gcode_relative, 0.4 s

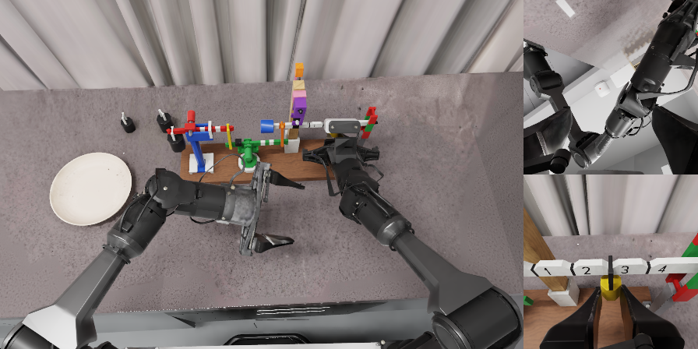R 449 -166 140, 87 1 -49, 0 -100 0, 19. L 231 -49 244, -3 -93 -38, 82 -24 52, 89. Camera 2 9 852, 45 -1 -89, -3 -100 0

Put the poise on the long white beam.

T1 G91 G1 X-0.4 Y0.3 Z-1.5 A-0.4 B0.3 C0.4 S34.4
T2 G91 G1 X0.0 Y0.0 Z0.0 A0.0 B0.0 C0.0 S90.1
